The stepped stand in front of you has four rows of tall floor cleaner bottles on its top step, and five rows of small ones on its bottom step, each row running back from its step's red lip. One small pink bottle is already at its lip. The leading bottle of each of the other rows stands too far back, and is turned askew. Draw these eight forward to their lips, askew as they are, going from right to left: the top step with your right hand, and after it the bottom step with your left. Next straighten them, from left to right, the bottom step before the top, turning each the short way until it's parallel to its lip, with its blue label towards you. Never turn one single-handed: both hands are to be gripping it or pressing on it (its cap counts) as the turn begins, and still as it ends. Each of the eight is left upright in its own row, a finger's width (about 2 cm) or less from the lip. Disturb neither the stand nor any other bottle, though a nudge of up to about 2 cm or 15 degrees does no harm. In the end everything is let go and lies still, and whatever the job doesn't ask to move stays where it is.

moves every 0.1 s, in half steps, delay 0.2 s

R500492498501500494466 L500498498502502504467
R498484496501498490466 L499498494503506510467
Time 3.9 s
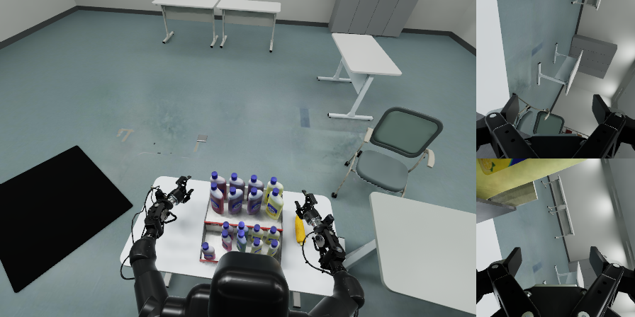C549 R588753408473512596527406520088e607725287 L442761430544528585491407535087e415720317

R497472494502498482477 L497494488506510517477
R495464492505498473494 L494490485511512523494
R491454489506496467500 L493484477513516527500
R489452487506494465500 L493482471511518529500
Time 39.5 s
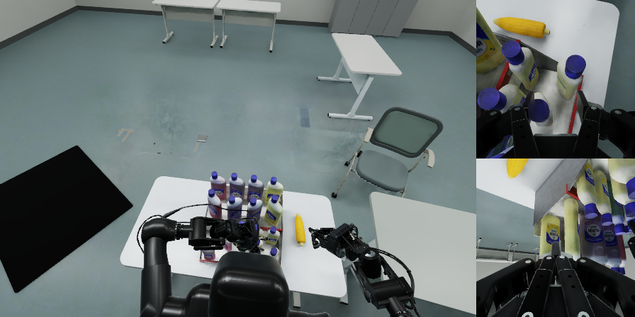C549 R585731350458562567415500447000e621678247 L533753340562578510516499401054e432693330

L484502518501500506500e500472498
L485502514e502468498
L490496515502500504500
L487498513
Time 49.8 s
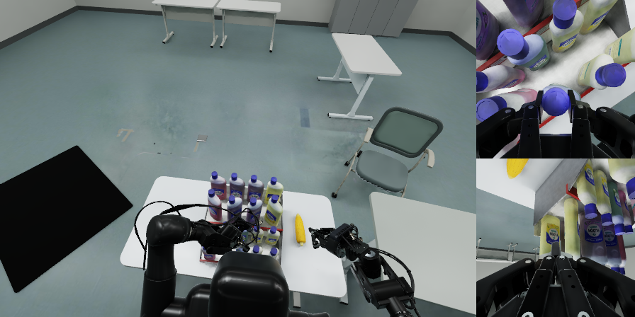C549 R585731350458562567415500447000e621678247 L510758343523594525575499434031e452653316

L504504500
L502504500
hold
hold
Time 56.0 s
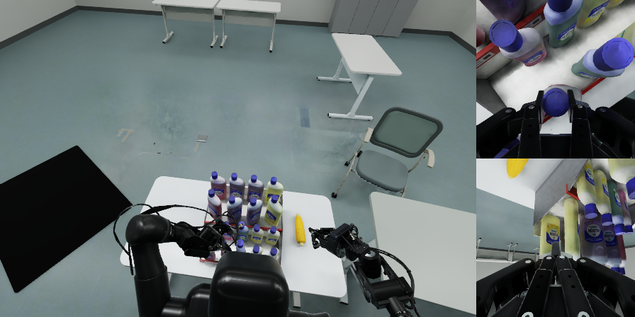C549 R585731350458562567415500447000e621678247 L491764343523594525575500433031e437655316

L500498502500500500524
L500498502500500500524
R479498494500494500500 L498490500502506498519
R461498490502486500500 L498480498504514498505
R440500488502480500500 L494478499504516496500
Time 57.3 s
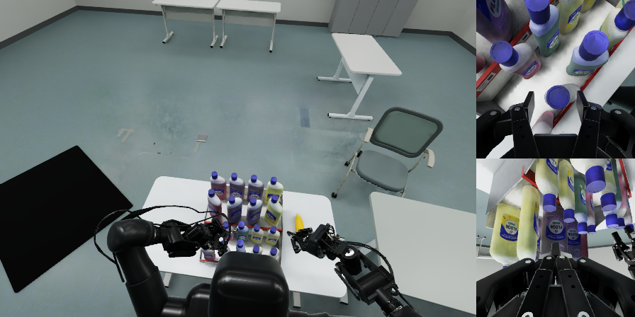C549 R560733345443560557430501429000e621675255 L489758343535591524555500416054e426654312

R426516488500484500500 L494492503501516494500
R453510491498490500500 L496496502502508496500
R453512491498490502500 L496496502502508496500
R439514493500490502500 L498496500501516494500
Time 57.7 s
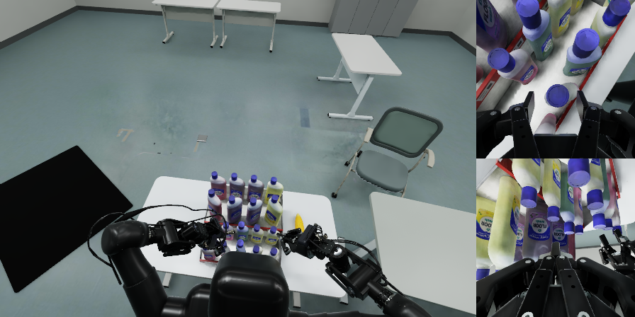C549 R549735344439560552435500424000e620673263 L489756343541589521545500411054e422654310

R426518488500486500500 L496496504501518492500
R453510491500490500500 L496498504502508496500
R451510493498490500500e492508541 L496498502502508496500
R437512497500490500500e486510556 L498498500501516494500
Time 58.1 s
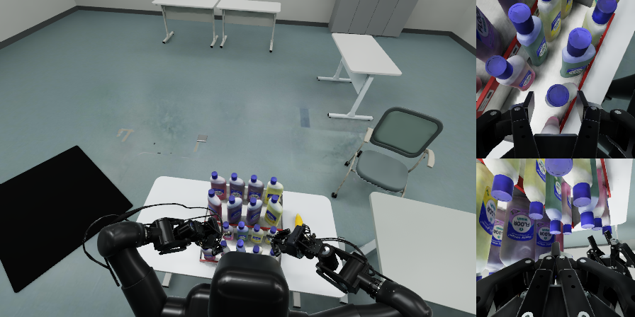C549 R538738343435559548441500419000e618672272 L489756343546587518535500406054e419656310

R426520490498488502500 L494498505501518492500
R453514489498490502500 L496498504499510494500
R453514493500490500500 L496500502500510496500
R439514499502490500500 L498500500501518494500
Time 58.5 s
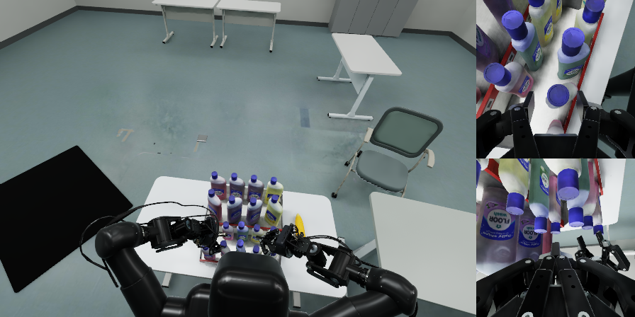C549 R526740342432559544446500416000e615673282 L488755343552585513524500403054e417657310

R425516494500486500500 L496500502501520492500
R453512495498490500500 L494500503499510494500
R453512497500492502500 L494502505499512494500
R446512500500492502500 L498502502499518494500
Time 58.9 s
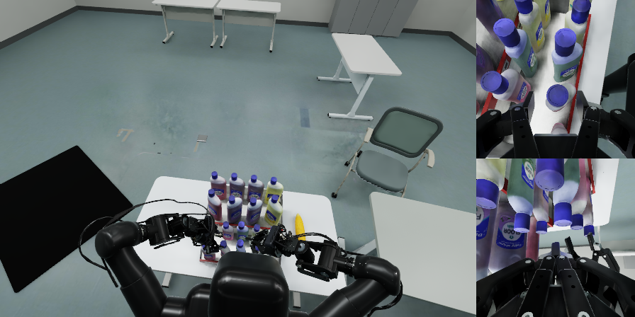C549 R515743342429559539452500412000e610674293 L488755343557582507512500401054e416659311

R441514496498490500500 L496504502499516494500
R454512499500492500500 L498504500500514496500e495516509
R474506499 L498502500500506498500
R480504500500496500500 L498500502500506496500
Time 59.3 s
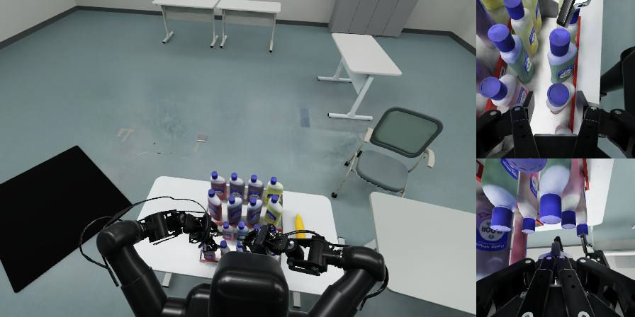C549 R505745342426558535457500410000e604676301 L488755343560580500500500400054e415661312

R478504502500496500500 L498500500500508496500
R476506501500496502500 L498502502500506498500
R480506500 L500502500500506498500
R484504502500496500500 L502502500500506498500
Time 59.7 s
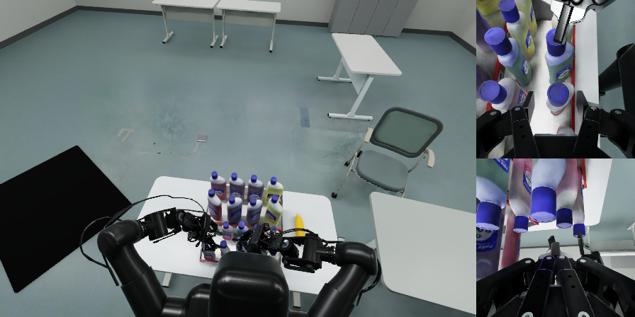C549 R501746342425558532460500408000e601677305 L488755343562578497495500400054e415663313

R484502502 L500502500498506498500
R484502502 L500502500498506498500
R484504500500498500500 L500502500500506498500
R490502501 Le513494505
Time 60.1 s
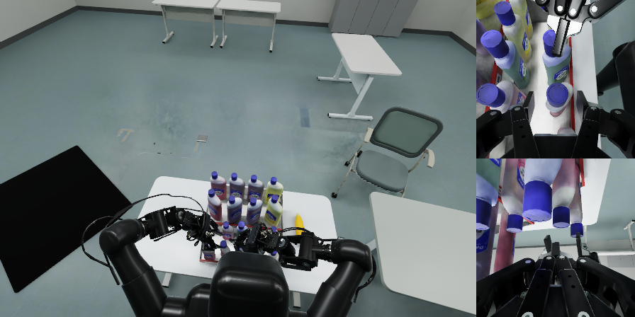C549 R497747342424558531462500407000e598678307 L488755343563577494491500400054e415664314

Le510492503
hold
L502498502
hold
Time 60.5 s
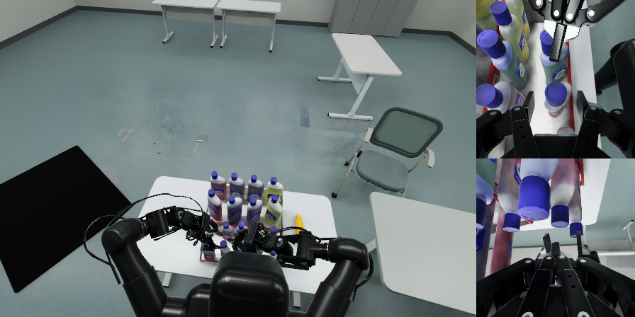C549 R496748342424558530463500407000e597679308 L488756343564577492488500401054e417664315

hold
R490514501 L506514499
R482528504 L512524499
R486524502 L510522495
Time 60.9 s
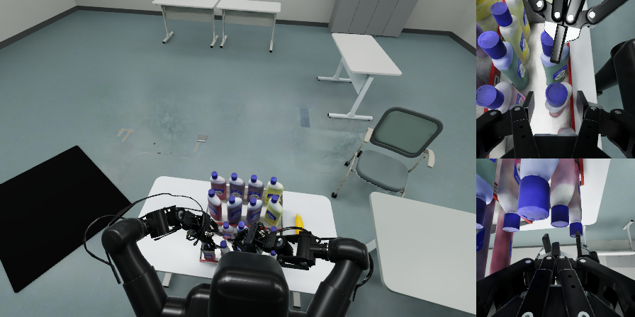C549 R495748342424558530463500407000e596679308 L488756343564577493488500401054e417664315

R488520503 L510520495
R487520505 L510522495
R488518503 L509522493
R490516501 L508516495
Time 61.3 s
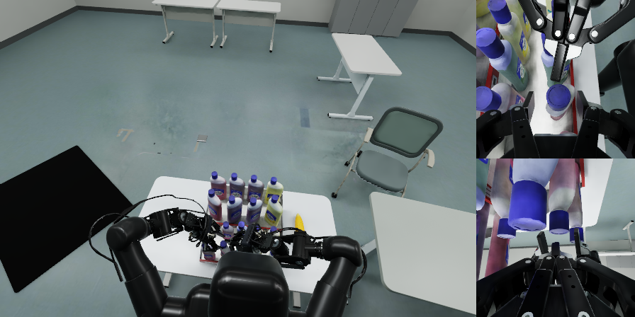C549 R492752343424558530463500407000e594682311 L490760343564577493489501401054e418666317

R492514503 L506512495
R496512502 L504508498
R500510502 L504504498500500500460
R500512500 L502502498500500500460e512494503
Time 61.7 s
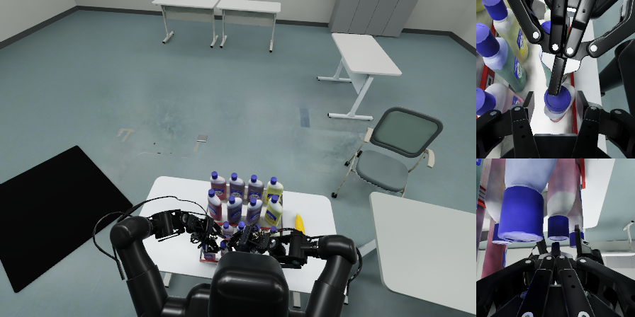C549 R490755343424558530463499407000e591685313 L491763343564577493489500401054e420667319

R500514500 L502502496498502500469e512494503
R502514500 L502502496500502502481
R504512500 L502502496500500500481
R504510500 L500502496500500500481
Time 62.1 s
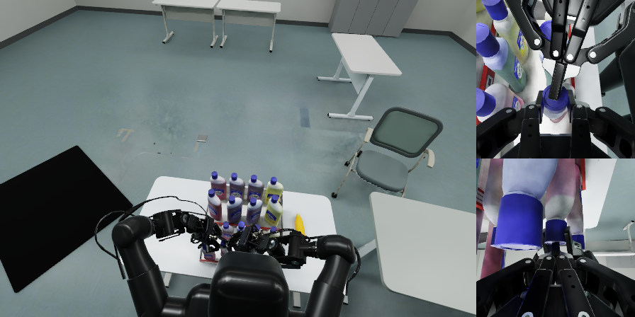C549 R490756343424557530463500407000e591686313 L491763343564577493489500401030e421667319

R506510499
R506510499
R506510499
R506510499
R506510499
R506510499
R506508499 L500494496
R506506499 L500486496
R506504499500494498500 L500486496498494500490
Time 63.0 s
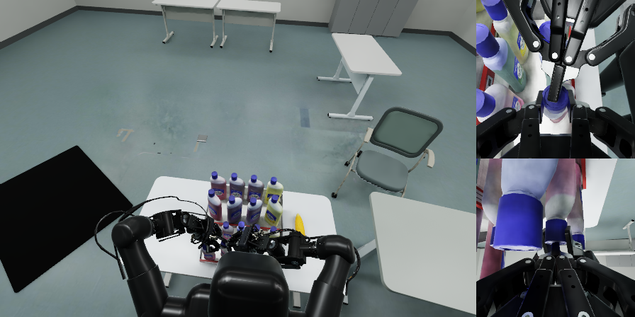C549 R489756343423557530463500407000e591686313 L491763343564577493489501401030e421667319

R506502497500490498500 L504488500500486498490
R506504499500484496500 L506490501502476496490
R504506498500480496500 L504492500502470496490
R504506500500480498500 L502492500500468498490
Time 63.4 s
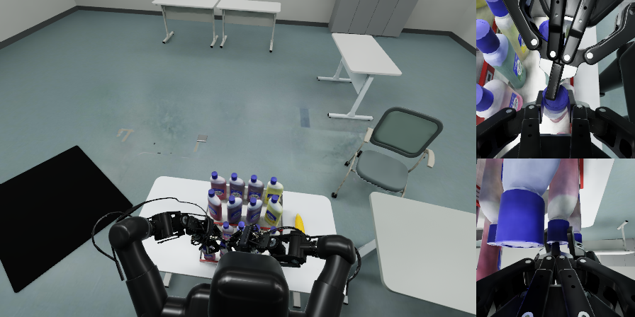C549 R489756343422557525469500405000e591686313 L491762342563578497496500400030e419665317

R502506498500478498500 L502492498500468498490
R502506498502478498500 L502492498502468498490
R502506498502478498500 L502492498502468498490
R502506498500478498500 L502492496500468498490
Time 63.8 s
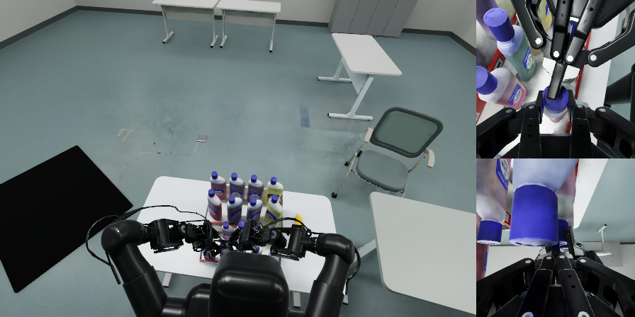C549 R489756342419557513484500401000e590685314 L491762342562578512519500402030e416664314

R500506498500478498500 L504492498500468498490
R502508498502482498500 L504494498502472498490
R502508498502484498500 L504494498502476498490
R502512498500490498500 L506500497500488496490
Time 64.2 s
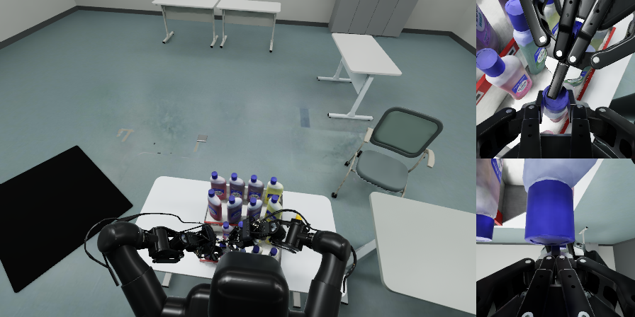C549 R489756341418557500500500400000e587685315 L490762341557578527542500409030e415663313

R504516500 L506506499
R504516500 L506508499
R504512500 L504502500
R504510498 L502500500
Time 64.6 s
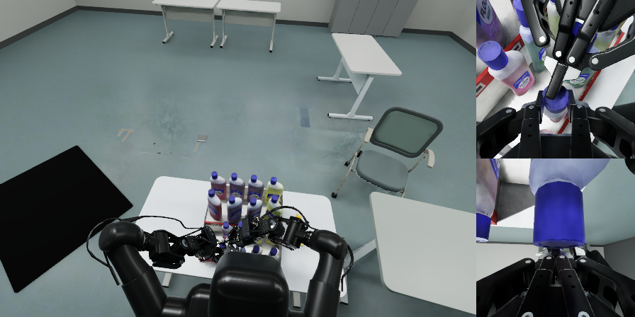C549 R488756341418557495506500400000e585686316 L490763341555577531549500413030e415664314

R506510497
R506510497
R506510497
R506510497
R506510497
R506510497
R506498497 L502500500500500500525
R506488497 L502498500500500500525
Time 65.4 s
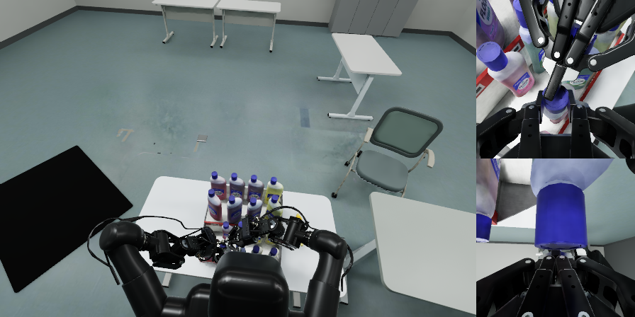C549 R488756341418556495506500400000e585686316 L490763341556577531549500413030e415665314

R510484499500508498500 L502484500500508502519
R514482500500514502500 L502468500498516502500
R530478499500520504500 L503454508500522502500
R540474498500528504500 L505450512502528502500
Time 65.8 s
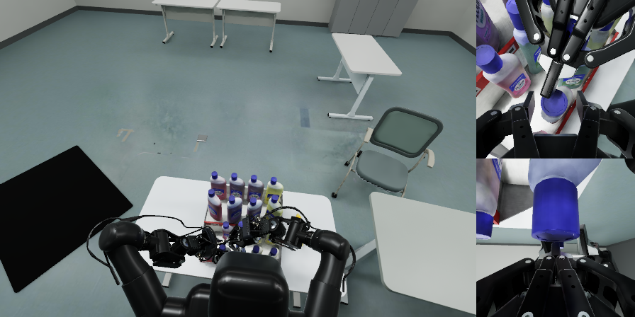C549 R490755341418557498503500400000e587684315 L491761339557578527544499410053e415663313

R550470497500532504500 L512456517502534504500
R556468494500532504500 L518464518502534504500
R560470496500532504500 L526478515503536506500
R556474496500530504500 L529488511501534506500
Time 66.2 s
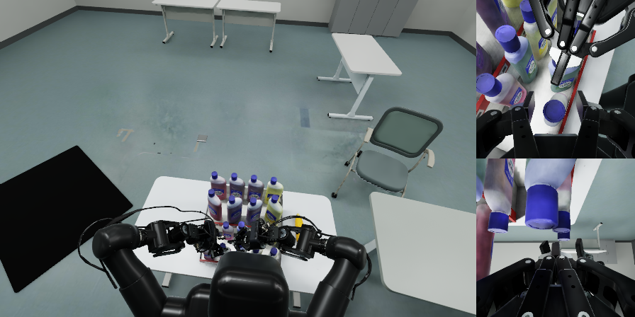C549 R497749341418555514483500402000e597681308 L493753340560579513523499403053e416658310

R536484496502520502500 L521496508500520504500
R530488497502518502500 L523504506500518504500
R530490499500518504500 L526506503500522504500
R530490499500518504500 L526504503500522502500
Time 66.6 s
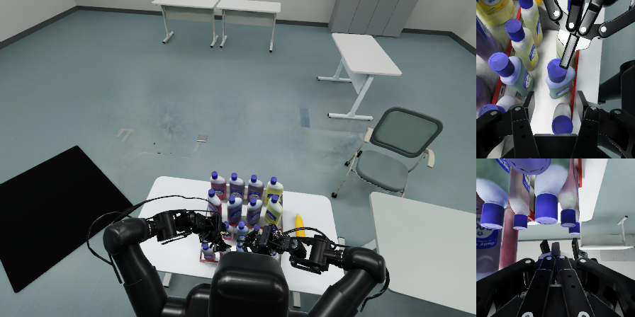C549 R506745340421553530465500406000e606678299 L498750342559580502503500400053e422657313

R522494498500514502500 L518504500500514502500
R514498497500510502500 L514504500500510502500
R512500499500508502500 L514504500500510502500e511512513
R512500499500508500500 L516504500500510502500
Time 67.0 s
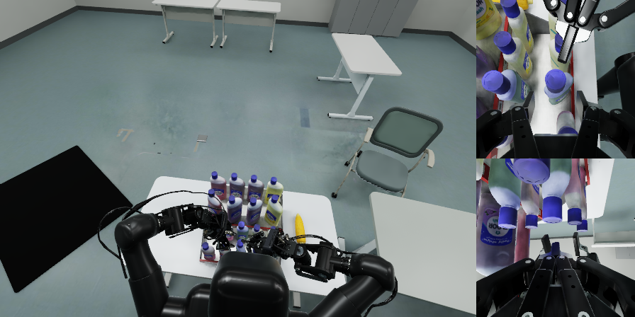C549 R511743340423551539455500411000e610678294 L503750342558581494490500401053e428659317

R512500501500508500500 L514506498498508502500
R512500499500508502500 L514506500500508502500
R512500499500510502500 L514504500500510500500
R506502499 L508504499500506500500
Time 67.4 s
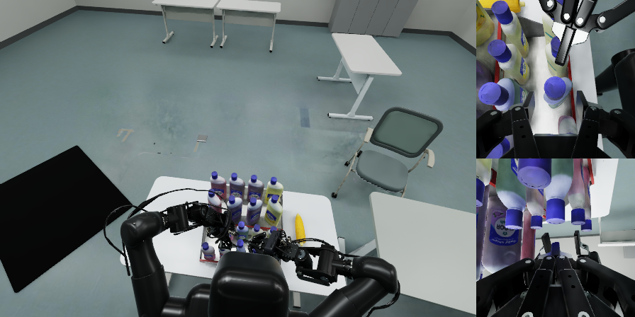C549 R513743340425551543450500413000e611678293 L506751342556582491483500401053e430660319

hold
hold
hold
hold
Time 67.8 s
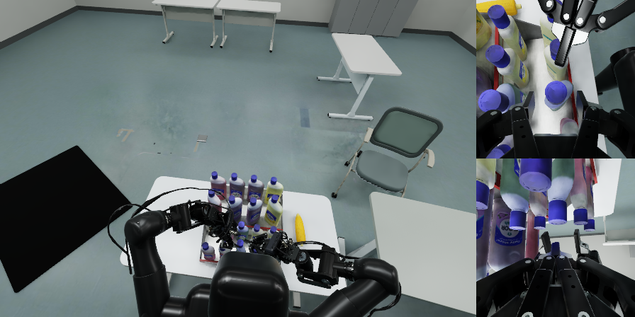C549 R514743340426550545447500415000e612678292 L507751343556582489480500402053e432661320

R492514505 L506514497
R483528510 L512528497
R481532508 L513534495
R481530508 L513532495
R485524508 L512524497
R490520503 L508516497
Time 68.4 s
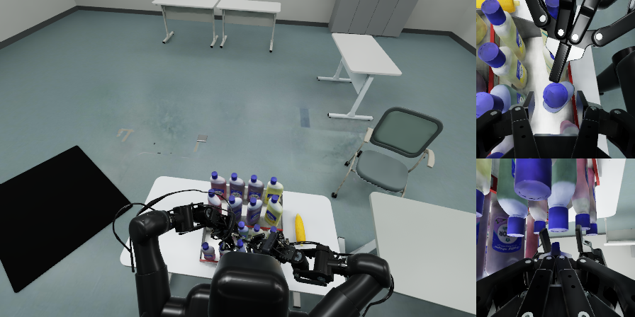C549 R512748342427550546447500415000e609681297 L509756342556582489480500402053e434663322

R496516500 L504506502500500500460
R498514500 L502500502500500500460
R500512502 L502498502500500500469
R500512502 L502500500500500500481
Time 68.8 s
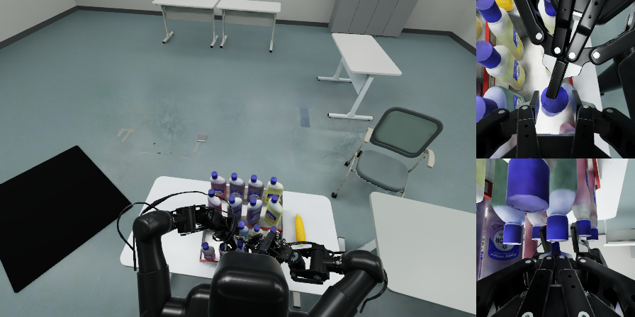C549 R510752342426550545447500415000e607684300 L510759342556582489480500402036e436665323

R502508500 L500492500500500500481
R504506498 L500484500500500500481
R504504498500494498500 L502484500500492498490
R504502498500490498500 L504486502500484496490
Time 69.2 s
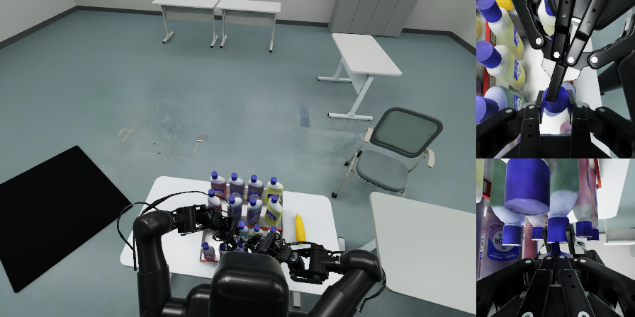C549 R509752343426549546447500415000e607685300 L510759341555583489480500402030e436665323

R504504498500484496500 L504488502502474498490
R502504496500478496500 L504488500502466498490
R502504498500478498500 L504488500502464498490
R504504500500478498500 L502488500502464498490
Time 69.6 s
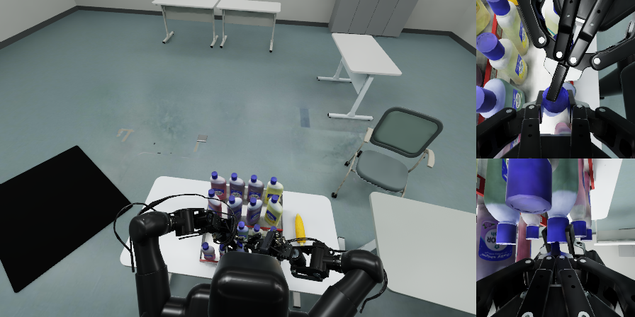C549 R509752342422549538456500410000e607684300 L510759341556583496494499400030e434663322

R502506498500478498500 L502490498502466498490
R502506498500478498500 L502490498502466498490
R502506498500478498500 L502490498502466498490
R502506498502478498500 L504490498502466498490
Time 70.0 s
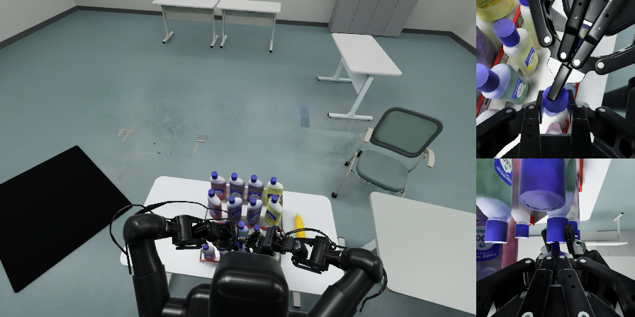C549 R508751341416549524472499404000e606683301 L510759340555583511521499402030e431661320

R500506498502478496500 L504490498502466498490e500502502
R500508496500478496500 L506490497504466498490e507504505
R502508496500480498500 L506492497502470496490
R502508496500484498500 L508492497502476496490
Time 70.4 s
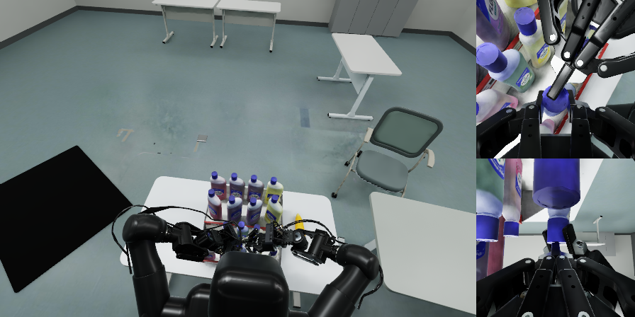C549 R508751340413549511488500401000e604683303 L509758339549583526546500411030e432661320

R502512498500492496500 L508498499502488498490
R504516498 L508506499
R504516498 L508504501e520492500
R504510500 L507500505e518488496
